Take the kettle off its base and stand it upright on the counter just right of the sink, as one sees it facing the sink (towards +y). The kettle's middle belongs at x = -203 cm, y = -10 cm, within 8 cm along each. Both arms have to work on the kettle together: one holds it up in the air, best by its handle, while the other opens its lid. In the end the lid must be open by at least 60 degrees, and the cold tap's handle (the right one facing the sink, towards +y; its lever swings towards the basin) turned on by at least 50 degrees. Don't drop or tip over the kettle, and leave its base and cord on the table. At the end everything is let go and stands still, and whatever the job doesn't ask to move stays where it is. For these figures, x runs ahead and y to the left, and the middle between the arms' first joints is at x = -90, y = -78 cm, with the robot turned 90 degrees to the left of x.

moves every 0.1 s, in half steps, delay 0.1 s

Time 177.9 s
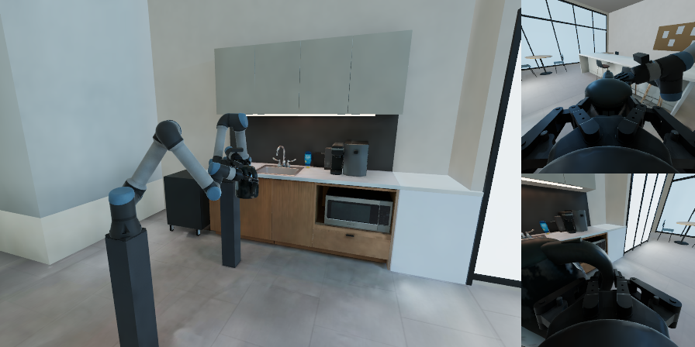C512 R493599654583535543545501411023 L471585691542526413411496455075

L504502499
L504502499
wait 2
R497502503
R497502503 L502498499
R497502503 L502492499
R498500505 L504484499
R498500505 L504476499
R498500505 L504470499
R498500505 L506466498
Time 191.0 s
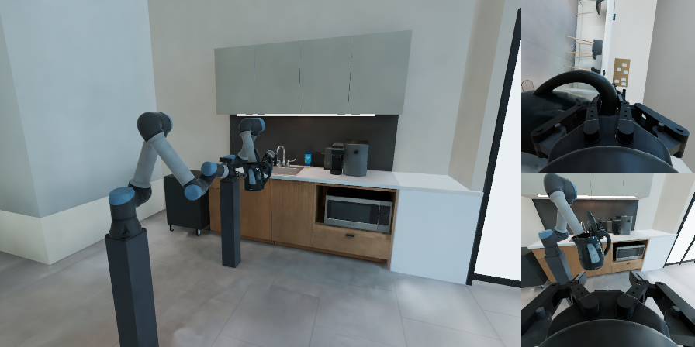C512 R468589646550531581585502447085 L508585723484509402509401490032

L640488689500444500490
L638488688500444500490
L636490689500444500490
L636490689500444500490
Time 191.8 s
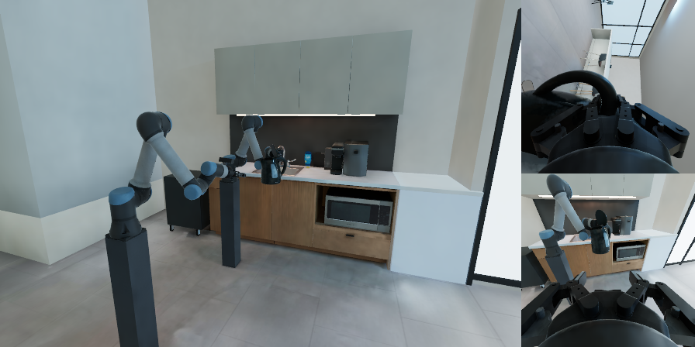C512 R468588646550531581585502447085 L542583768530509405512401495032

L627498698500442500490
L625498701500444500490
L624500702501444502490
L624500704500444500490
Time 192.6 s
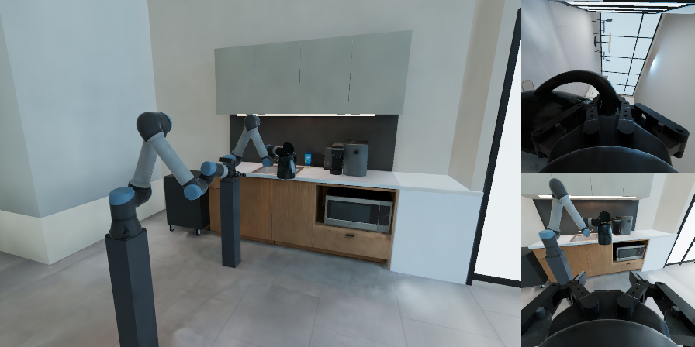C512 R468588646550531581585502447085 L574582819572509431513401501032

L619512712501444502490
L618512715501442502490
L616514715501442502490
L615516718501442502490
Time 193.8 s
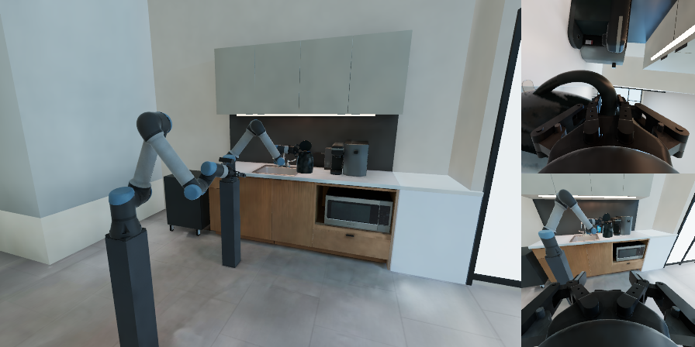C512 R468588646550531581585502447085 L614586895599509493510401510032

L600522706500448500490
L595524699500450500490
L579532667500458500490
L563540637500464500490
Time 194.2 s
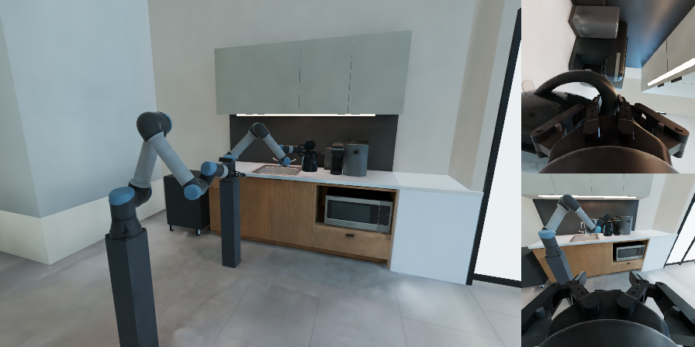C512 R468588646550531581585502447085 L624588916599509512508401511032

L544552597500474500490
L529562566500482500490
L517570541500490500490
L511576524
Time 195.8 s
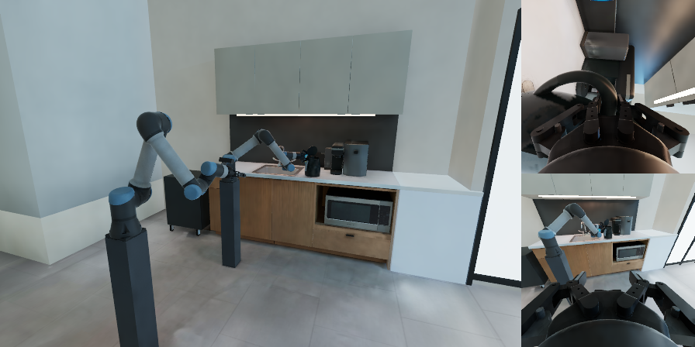C512 R468588646550531581585502447085 L631605931596508525506401512032

L501508502
L501508502
L499508503
L500504500499500503514
L500502500499500503514
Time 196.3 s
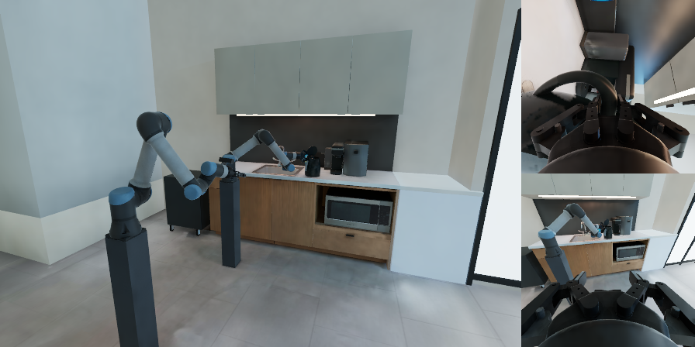C512 R468588646550531581585502447085 L631605931596508525505401512032

L500502500499500503514
L500502500499500503514
L488502496499500503514
L474498493
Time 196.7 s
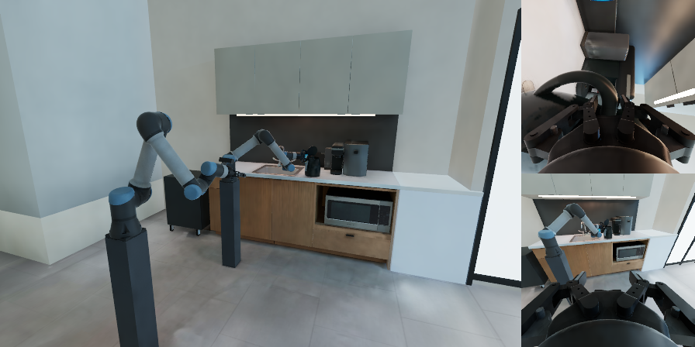C512 R468588646550531581585502447085 L632605932596509525506401512045

L448494485
L427490480
L411486478503500501500
L404484478503500503500
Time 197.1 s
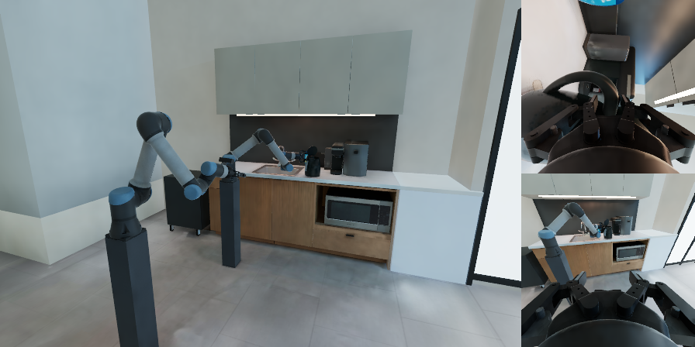C512 R468588646550531581585502447085 L626605931596510525507401513046

L403478491509502514500
L406472505515502524500
L407462532527504543500
L406454558537506559500
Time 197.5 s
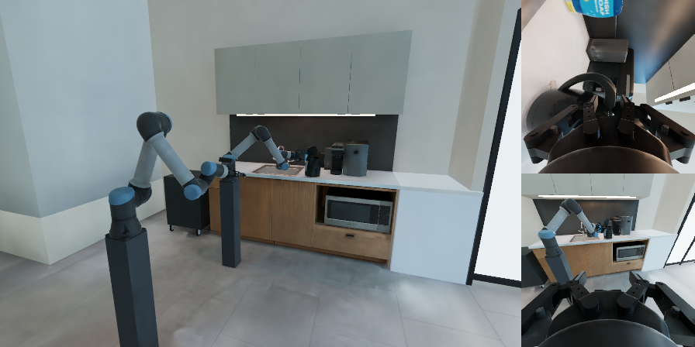C512 R468588646550531581585502447085 L615603930596514525512401510046

L407450577545508571500
L407450590551510579500
L412460603552510583500
L419468609553510585500
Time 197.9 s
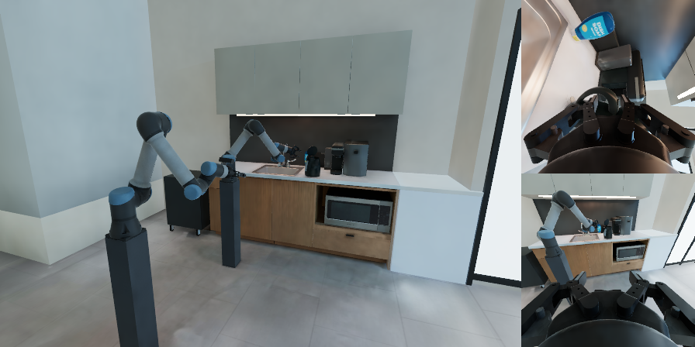C512 R468588646550531581585502447085 L604597940588538528542410489046

L430488622553510587486
L442502630553510587486
L454518641553510587474
L462528646553510587474
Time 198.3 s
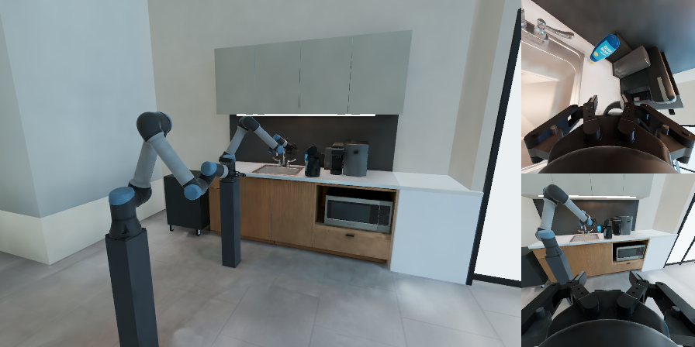C512 R468588646550531581585502447085 L597597952574558535567431472041

L470534650553510585472
L474540650550508584477
L478540636545508577478
L481538622540506568482
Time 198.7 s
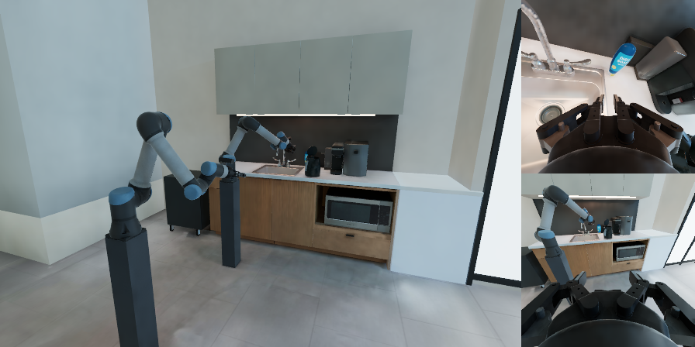C512 R468588646550531581585502447085 L593601970552571547584467458016

L486528595533506554487
L488522573523504540491
L493514545516504526500
L495508527510502515500
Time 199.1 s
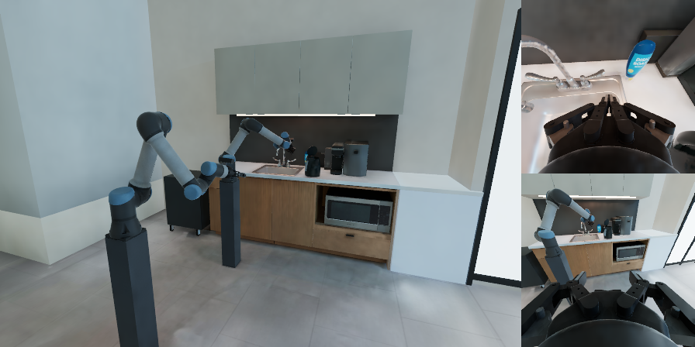C512 R468588646550531581585502447085 L591605983535574557588494453002

L497504514505502509500
L498502507
hold
hold
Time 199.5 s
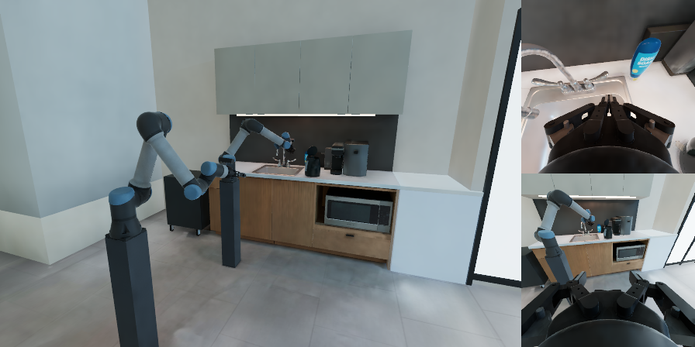C512 R468588646550531581585502447085 L591605985532574559588500452001

hold
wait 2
L503504508
L504506518496500501499
L510514543492502503499
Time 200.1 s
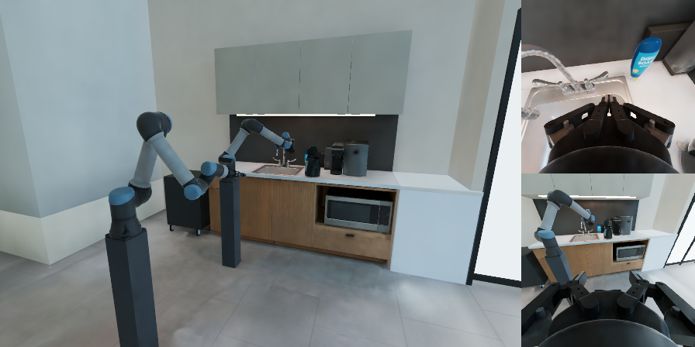C512 R468588646550531581585502447085 L591606986532574559588501452001

L513520565489504506499
L520530595486508507499
L524536617484510508499
L528542633483512511499
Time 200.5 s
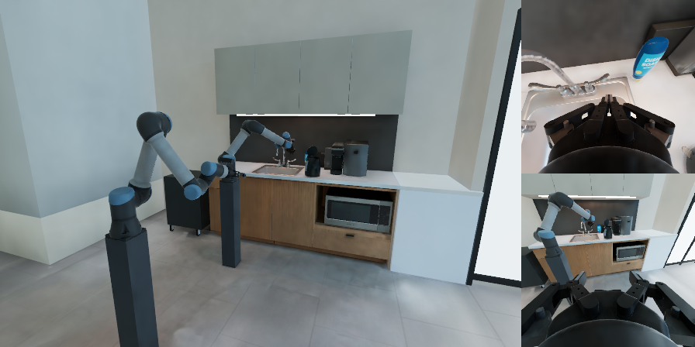C512 R468588646550531581585502447085 L592608993531577556587501451001

L529544641481512511499
L530546638481512511499
L528546635481510511499
L527548614484508508499
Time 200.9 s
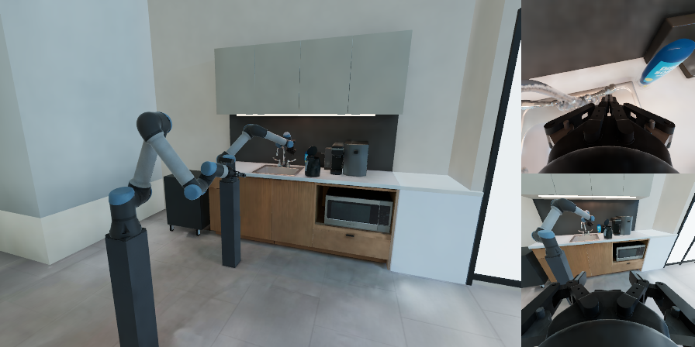C512 R468588646550531581585502447085 L596613999530583548584501446001

L524548594488506507499
L522548571491504503499
L519548553494504502499
L520552542
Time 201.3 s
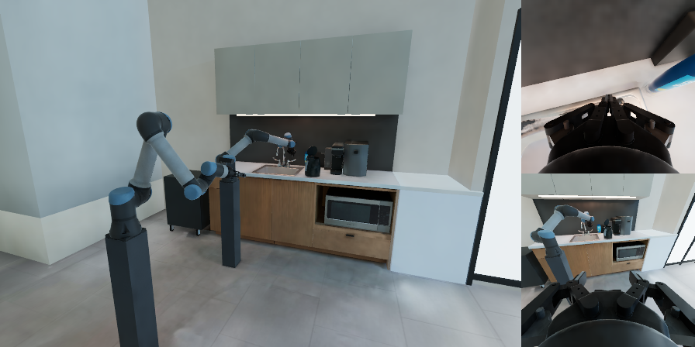C512 R468588646550531581585502447085 L599619999528586542583500444001

L521556533
L522554520
L523552511
L521540488
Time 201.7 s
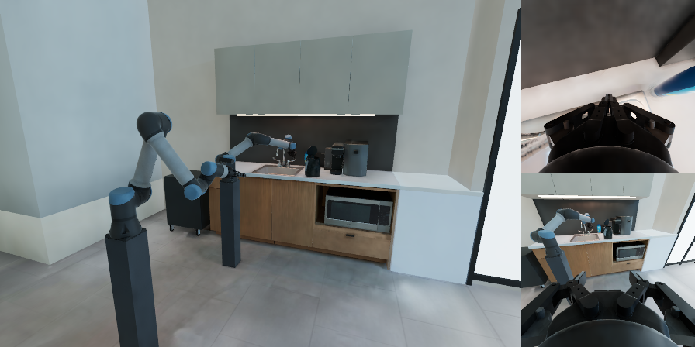C512 R468588646550531581585502447085 L601625999528587541582500443001

L518528468
L515516450
L511510436
L502500429
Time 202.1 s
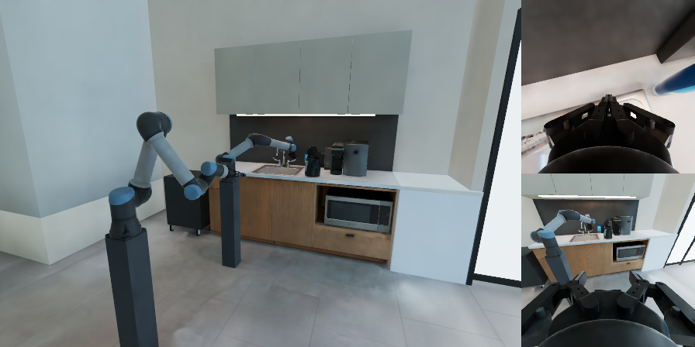C512 R468588646550531581585502447085 L603629999528587541582500443001

L496496425
L487494424
L479492427
L472492429
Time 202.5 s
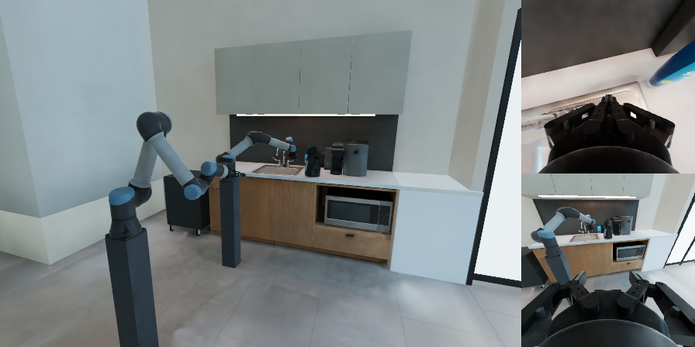C512 R468588646550531581585502447085 L602630999528587541582500443001

L465492434
L458492439
L451492443
L457486452
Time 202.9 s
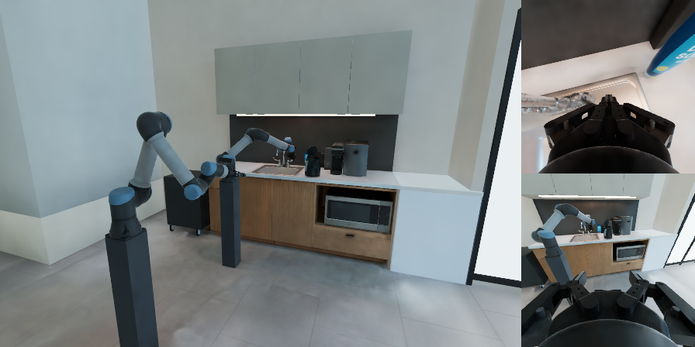C512 R468588646550531581585502447085 L597630999528587541582500443001

L463478458
L483462466
L500446472
L510432469503498497514
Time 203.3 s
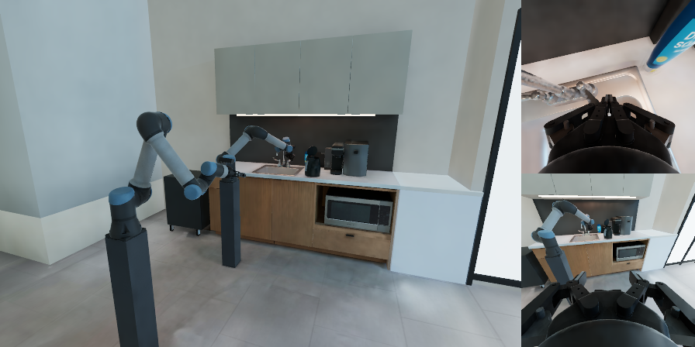C512 R468588646550531581585502447085 L593628999528587541582500443001

L513422461505498496513
L510406441509494495540
L506392423512492491540
L502386414514492491540
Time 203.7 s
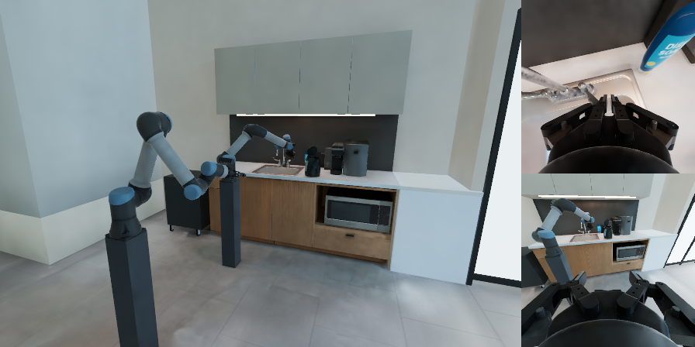C512 R468588646550531581585502447085 L594620999528586543583501444012

L500384408515492488540
L500394415515492490540
L499406422514492491540
L499426439510494492539
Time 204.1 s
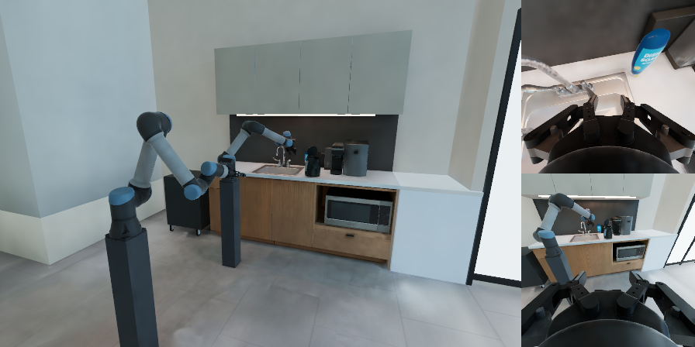C512 R468588646550531581585502447085 L594607991530582549585501447049

L500444453508496493533
L501462468504498494524
L502476478503500497512
L503484484
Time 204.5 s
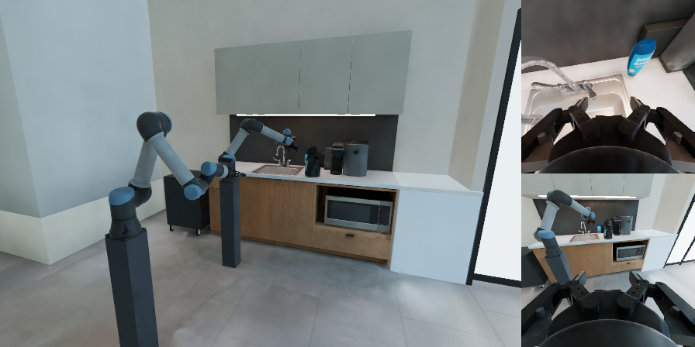C512 R468588646550531581585502447085 L593601986530579553586501449084

L502490489
L501492491
L502492493
L502494493
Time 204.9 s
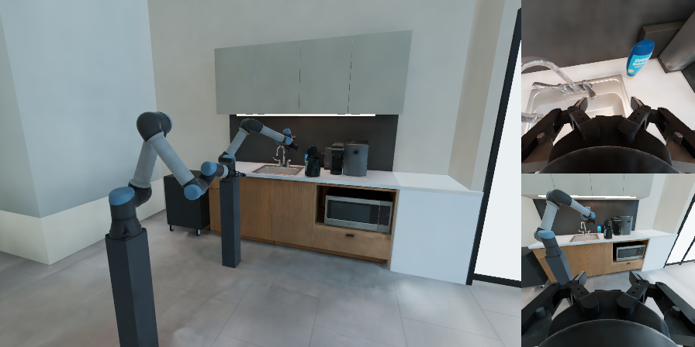C512 R468588646550531581585502447085 L593600985531579553586501449085

L502494495
L501496497
hold
hold
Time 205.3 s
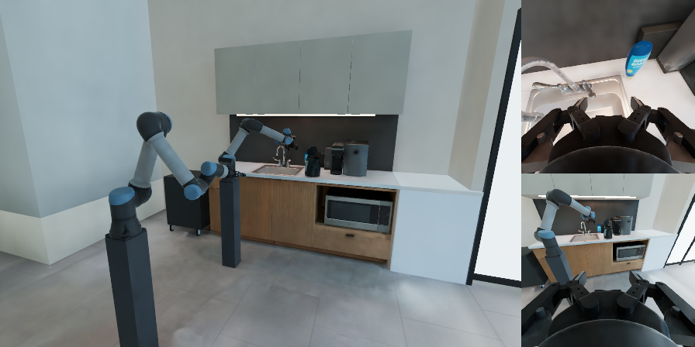C512 R468588646550531581585502447085 L593599984531579553586500449085

hold
hold
hold
hold
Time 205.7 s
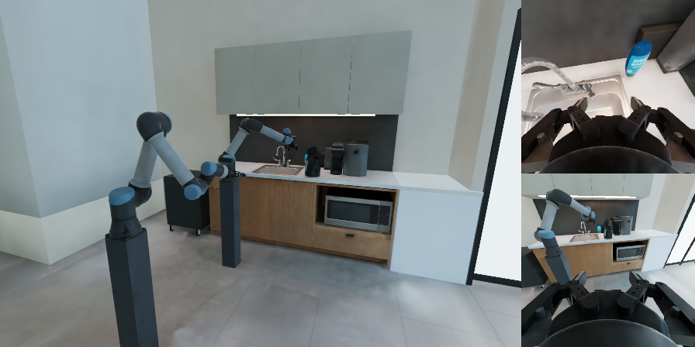C512 R468588646550531581585502447085 L594599984531579553586500449085

hold
hold
hold
hold
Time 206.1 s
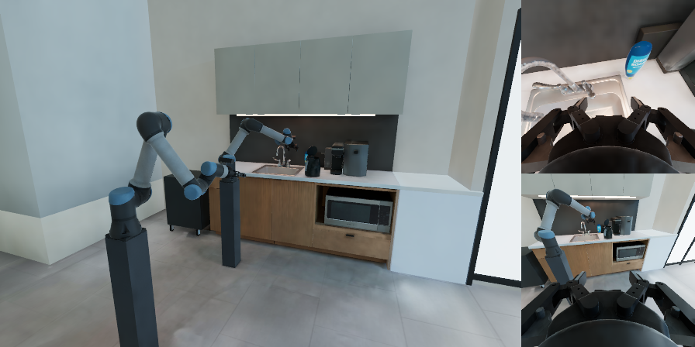C512 R468588646550531581585502447085 L594599984531579553586500449085

hold
hold
hold
hold
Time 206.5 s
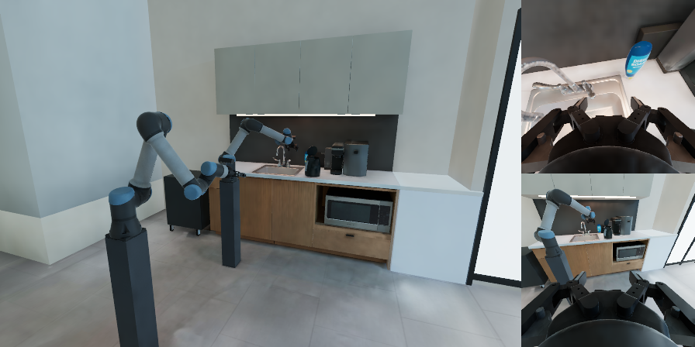C512 R468588646550531581585502447085 L594599984531579553586500449085

done
